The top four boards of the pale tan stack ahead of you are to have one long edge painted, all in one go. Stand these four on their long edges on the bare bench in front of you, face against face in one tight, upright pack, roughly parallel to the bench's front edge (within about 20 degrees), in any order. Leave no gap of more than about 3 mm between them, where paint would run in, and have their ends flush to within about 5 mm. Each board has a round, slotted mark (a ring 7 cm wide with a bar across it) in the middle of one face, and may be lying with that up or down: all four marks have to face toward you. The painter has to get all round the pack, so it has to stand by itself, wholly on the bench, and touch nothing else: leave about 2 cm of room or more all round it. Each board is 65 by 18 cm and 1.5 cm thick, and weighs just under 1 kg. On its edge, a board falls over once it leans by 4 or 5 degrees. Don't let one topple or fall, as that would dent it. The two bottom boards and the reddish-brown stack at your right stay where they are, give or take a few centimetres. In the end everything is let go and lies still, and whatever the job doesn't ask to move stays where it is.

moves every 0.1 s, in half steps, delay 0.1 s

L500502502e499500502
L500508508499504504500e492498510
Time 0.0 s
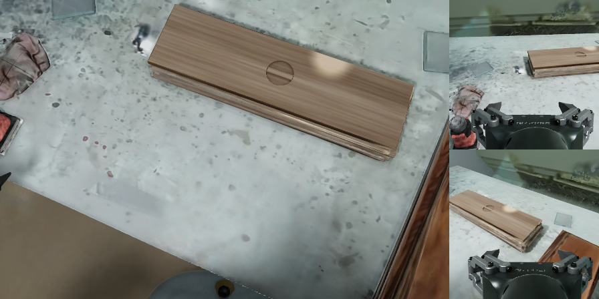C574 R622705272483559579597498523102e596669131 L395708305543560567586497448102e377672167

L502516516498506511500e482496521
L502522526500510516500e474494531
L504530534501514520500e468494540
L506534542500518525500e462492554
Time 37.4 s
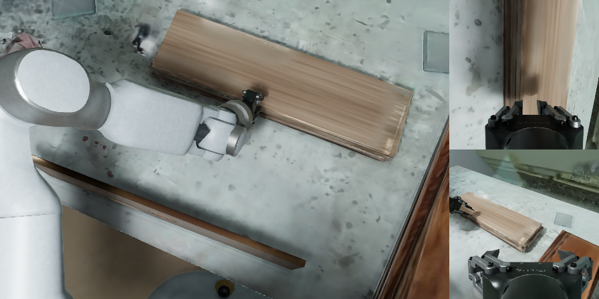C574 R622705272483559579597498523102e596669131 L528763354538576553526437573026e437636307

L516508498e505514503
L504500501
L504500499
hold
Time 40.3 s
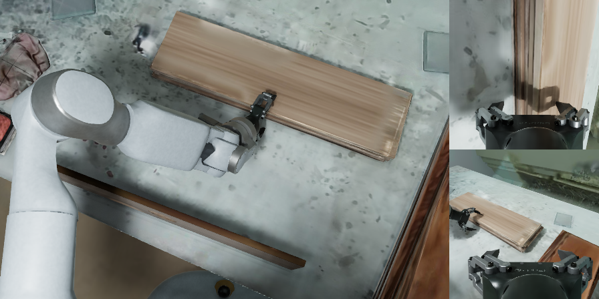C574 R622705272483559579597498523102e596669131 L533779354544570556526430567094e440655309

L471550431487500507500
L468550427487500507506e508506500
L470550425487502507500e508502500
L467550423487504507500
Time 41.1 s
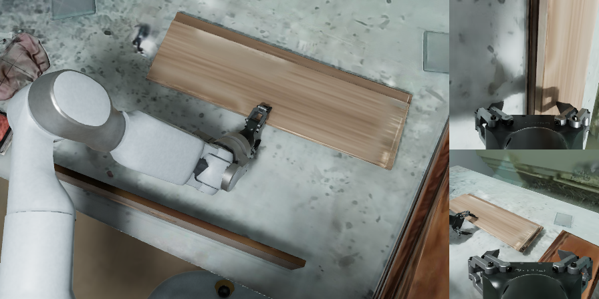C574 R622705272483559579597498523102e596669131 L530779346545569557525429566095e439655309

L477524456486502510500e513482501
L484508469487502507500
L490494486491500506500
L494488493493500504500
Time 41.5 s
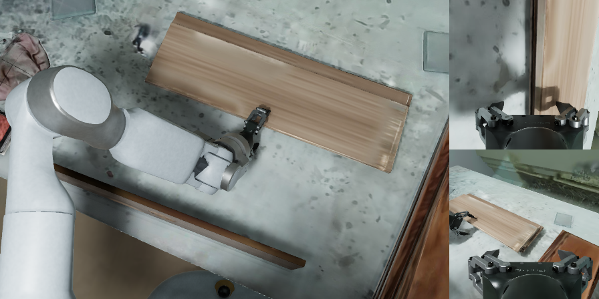C574 R622705272483559579597498523102e596669131 L529778344543573553527433569093e440651309

L500484502
L503488503
L503494503502500500514
hold
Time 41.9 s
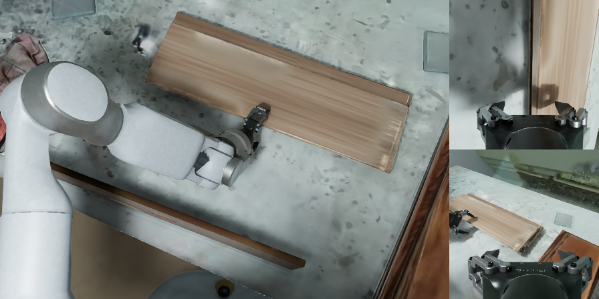C574 R622705272483559579597498523102e596669131 L528776344542575552528435571092e439648309

L500500498500500500496
L499502496498500500491
L499502496498500500492
hold
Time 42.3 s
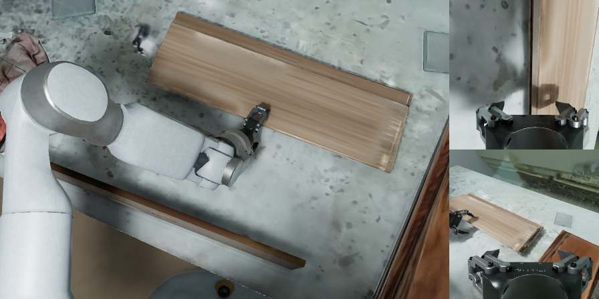C574 R622705272483559579597498523102e596669131 L528776344542575552528435571092e439648309

hold
hold
L503498503502500500500
L504496509504500499500
L508494517508500498488
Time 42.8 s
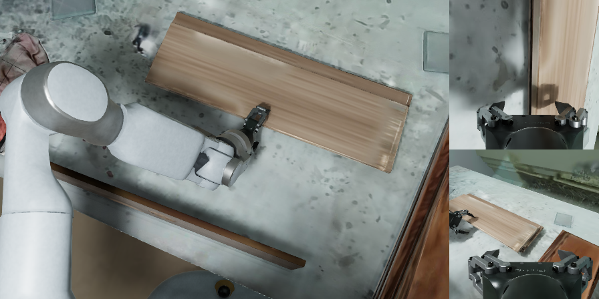C574 R622705272483559579597498523102e596669131 L528776344542574552528435571091e440648309

L511494520509500496488
L511494520509500496483
L509494520509500496489
L511494522509500496486
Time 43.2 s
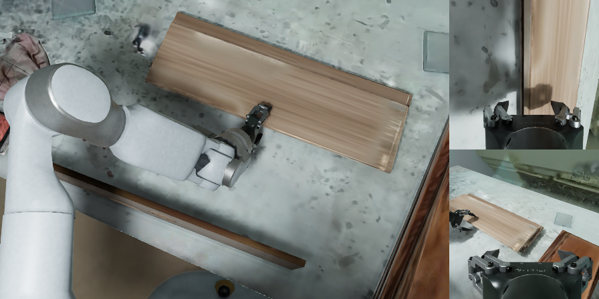C574 R622705272483559579597498523102e596669131 L530775348544570557526430566075e440650309

L511494522508498498490
L510494516506498499490
L509494512505500497494
L501498506504500499487
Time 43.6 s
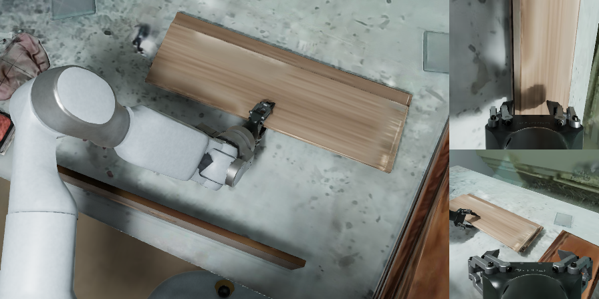C574 R622705272483559579597498523102e596669131 L532773351545566560524426563061e441652309

L499498502502500500489
L498490499500500500477
L500480498500500500482
L500462502502500500475
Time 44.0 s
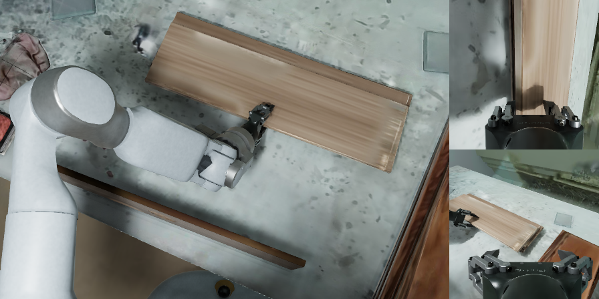C574 R622705272483559579597498523102e596669131 L532773350545565561524426562048e441651309

L501452504500500500478
L505440511500500500472
L508434515502500500476
L509432522501500498474
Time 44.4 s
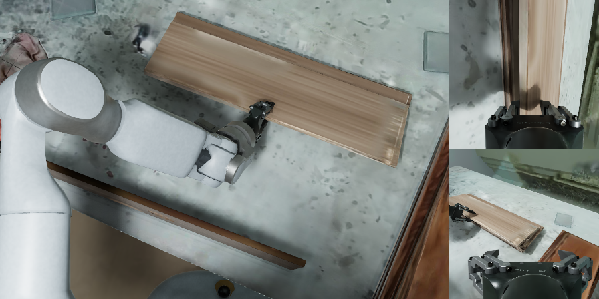C574 R622705272483559579597498523102e596669131 L532764351545566560525426563034e439644308

L512434526501500498478
L514436534502498500479
L515438538500500500482
L516446541490500502479
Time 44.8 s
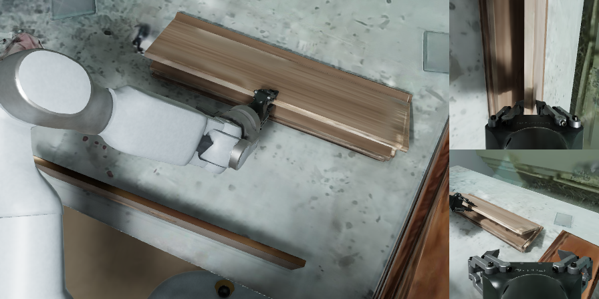C574 R622705272483559579597498523102e596669131 L534752355545566560525426563021e438635307

L516452543483500506482
L517454545478498509483
L515456546474498510483
L514452542472498511490e513478493
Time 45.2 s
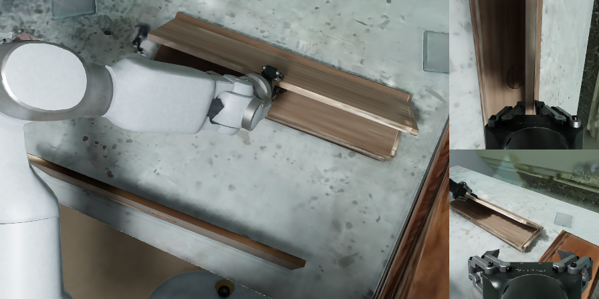C574 R622705272483559579597498523102e596669131 L537745361540578548529439574018e440625304

L511446538472498511490e516488496
L503436528471498509490
L493430522472498511485
L479420515472498511487
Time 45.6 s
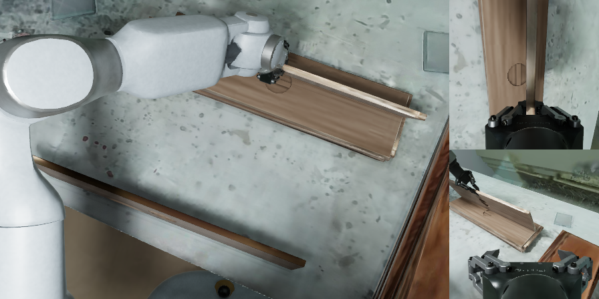C574 R622705272483559579597498523102e596669131 L536737363532591527534463586015e444621303

L475402524475498508487e504482493
L470394528477498507487e505490495
L470400521475496508490
L479418517481498507490
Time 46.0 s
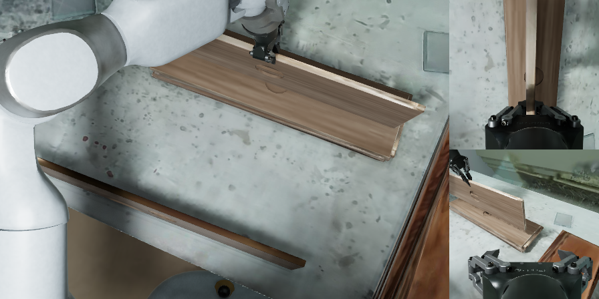C574 R622705272483559579597498523102e596669131 L529723362522597504537488592015e447618302

L486434520488498503490
L492458518e504506501
L499478515e497506503
L508488506
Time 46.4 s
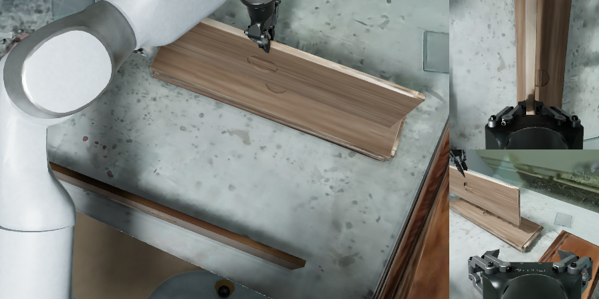C574 R622705272483559579597498523102e596669131 L526714363519598496537497593015e450618302

L507488504
L506488507
L502488508
L503492505
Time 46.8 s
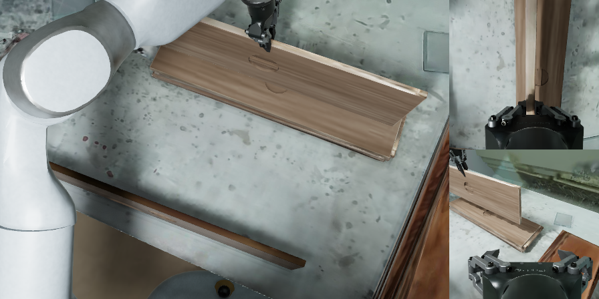C574 R622705272483559579597498523102e596669131 L526713364520598496536497593015e450619302

L502494501
hold
hold
hold
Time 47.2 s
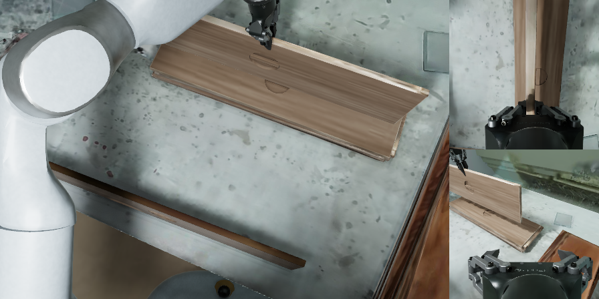C574 R622705272483559579597498523102e596669131 L527712364520598496536496593015e450619302

hold
L496504499e498498499
L484510494501500504490e491492498
L468520487503502505490e480484494
L449532477504504507490e469474491
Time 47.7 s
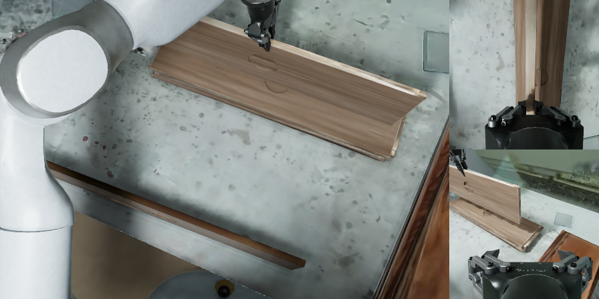C574 R622705272483559579597498523102e596669131 L525713363519598497537496593015e449617301

L434544462500504508490e462470486
L422554447498506511490e457466483
L410560433498506511490e450464479
L404562416496504509490e445460474
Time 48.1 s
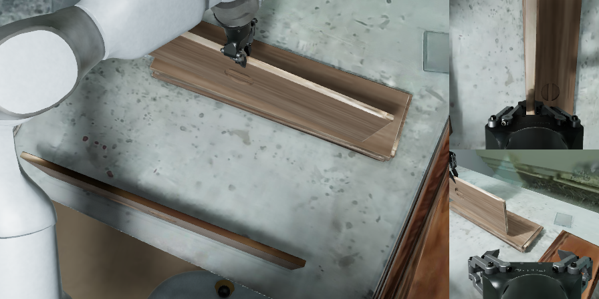C574 R622705272483559579597498523102e596669131 L512722357514599499540496592015e441611298

L400564398493502506490e442462471
L398566382491500504490e441464469
L401562369486500503490e443468468
L411556359486500501490e445472468
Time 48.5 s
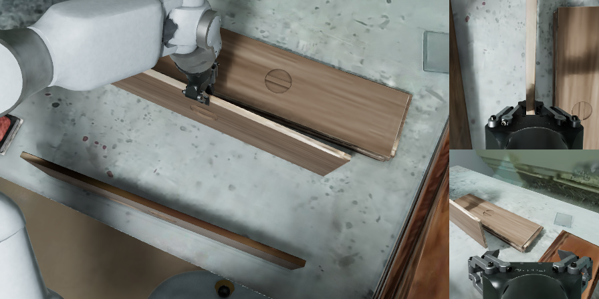C574 R622705272483559579597498523102e596669131 L492733338511599496540499592015e429603292

L425546355485496499490e447476467
L438538359485496497490e453480468
L452530367487496497490e461484472
L465522385489496496490e468488477
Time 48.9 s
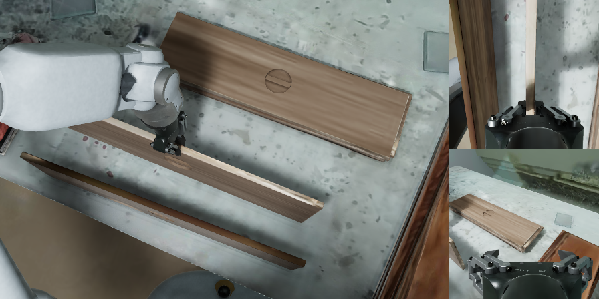C574 R622705272483559579597498523102e596669131 L478741313513599489537506593015e419598286

L474514409489498498490e475492483
L484510442492500500490e486498491
L494506473e493500497
L496504491
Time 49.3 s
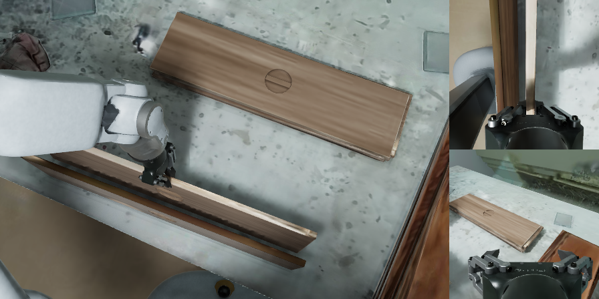C574 R622705272483559579597498523102e596669131 L474743299515598484536510593015e414597283

L497504495
L496504493
L496504493
L496504493
L497502495
hold
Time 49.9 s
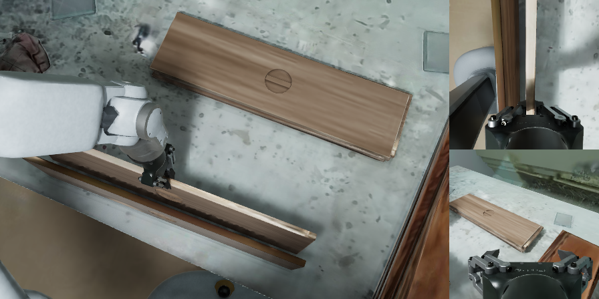C574 R622705272483559579597498523102e596669131 L474744298514598484536510593015e414597283

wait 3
L499502496
L496504493
L493506487
L490508482
L491508481
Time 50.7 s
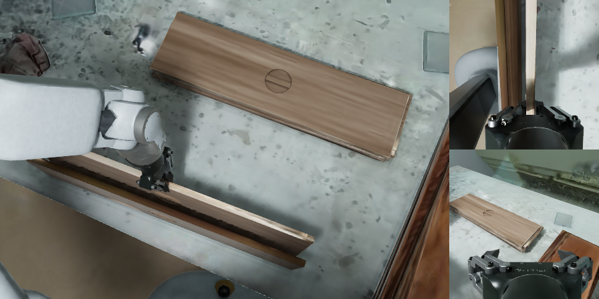C574 R622705272483559579597498523102e596669131 L473745296514598483536511593015e413597283

L492508483
L495510489
L496512493498498500490
L499512494
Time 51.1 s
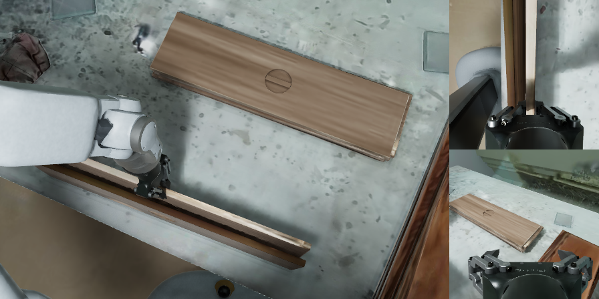C574 R622705272483559579597498523102e596669131 L472747293514598483536511593015e412598283

L499512496
L499510496
L499508496
L499506496498500500514
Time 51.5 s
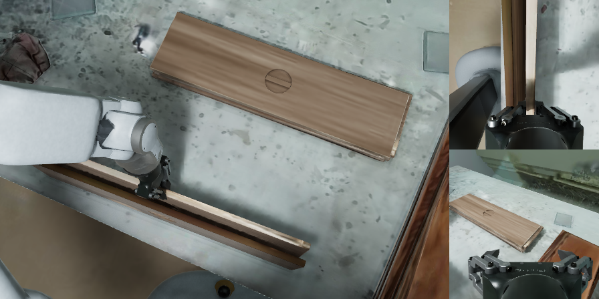C574 R622705272483559579597498523102e596669131 L472749293514597483535511593015e413599284

L499504496498500500511
L500502498500500500508
hold
hold
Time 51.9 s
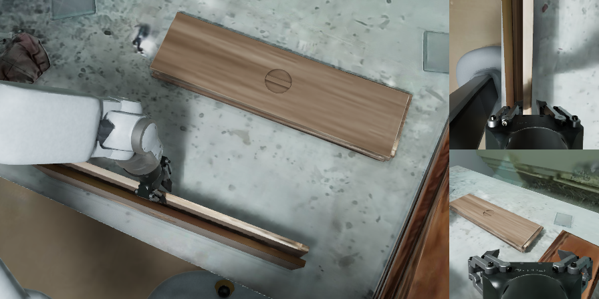C574 R622705272483559579597498523102e596669131 L472749293515597483535511593024e413599284

hold
hold
L497494497500500500493
L497486497500500500493
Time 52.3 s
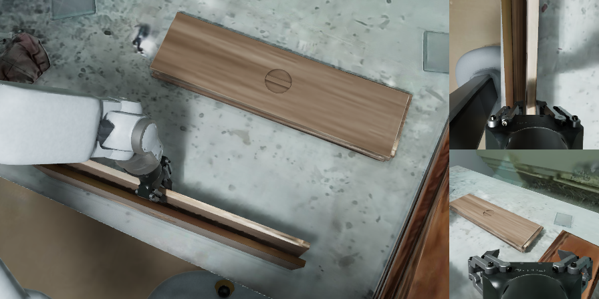C574 R622705272483559579597498523102e596669131 L472749293515597483535511593023e413599284

L498480492500502500495
L498478492
L496476491
L494474491
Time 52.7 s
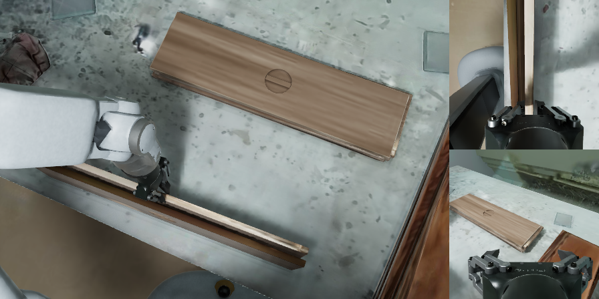C574 R622705272483559579597498523102e596669131 L471745291514597482536511593018e412597281

L496466493
L499460496
L502444508500498500513
L506432515500498500512
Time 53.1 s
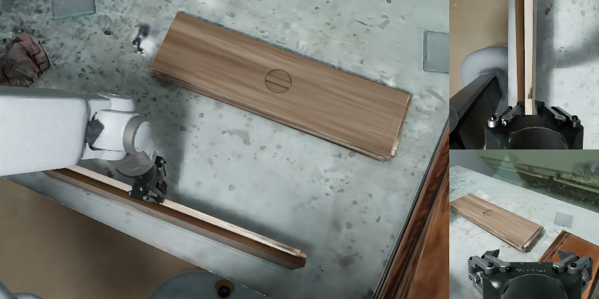C574 R622705272483559579597498523102e596669131 L471738290514597482536512593020e409592275

L512428534502500500509
L516430543
L512458532
L506486515
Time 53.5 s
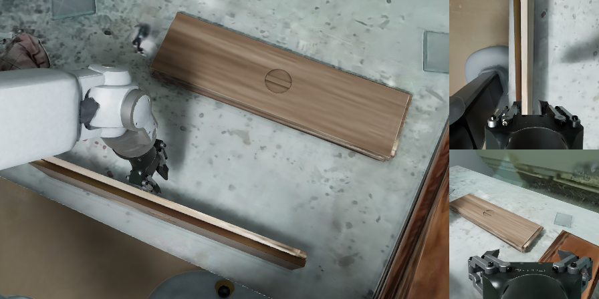C574 R622705272483559579597498523102e596669131 L472725295514597482536512593030e409587269

hold
hold
L502504510502500500500e503502505
L512518532508500500500e511510522
L525540564516500500500e522522542
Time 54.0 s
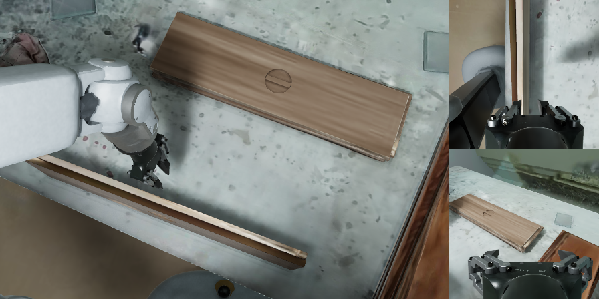C574 R622705272483559579597498523102e596669131 L473725297514598484536510593030e410588270

L540558591524500498500e535534562
L555570610528500497500e542548574
L571578619532502495500e548564581
L589584623537504491500e551578585
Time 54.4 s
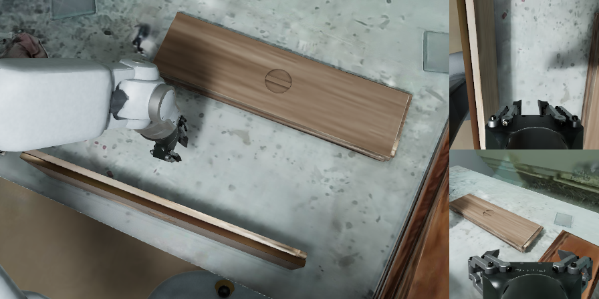C574 R622705272483559579597498523102e596669131 L483737317516599502536492593030e417596282

L600586618538504489500e552592582
L611584605536504485500e553602578
L616578590535502481500e553610568
L614568574534500480500e548612554
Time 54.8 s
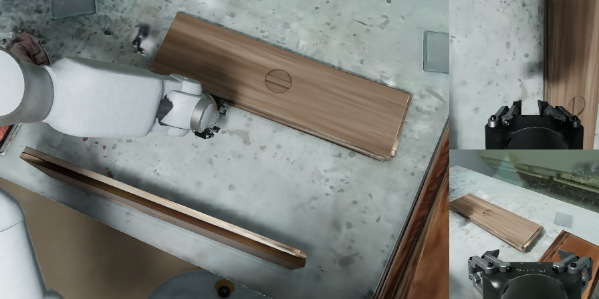C574 R622705272483559579597498523102e596669131 L504754340526592528537464586030e428614298

L606560555530500480500e543610543
L594550541524500482500e538602532
L577538529521498485500e530586522
L556524520516498488500e522566513
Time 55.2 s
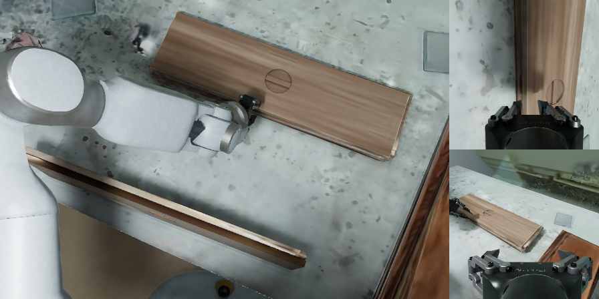C574 R622705272483559579597498523102e596669131 L525765351538580546530442576030e436635307

L533514509509498494500e512538505
L510504508e505516503
L503498505
hold
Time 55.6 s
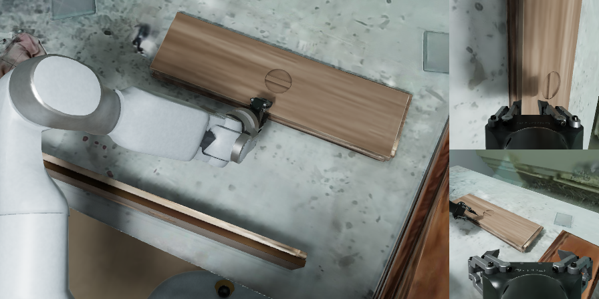C574 R622705272483559579597498523102e596669131 L531768352540576551527437573030e439643308

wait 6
L500506500500502500510
L500512502500502500510
L500520502500504500527
L500524502500504500522
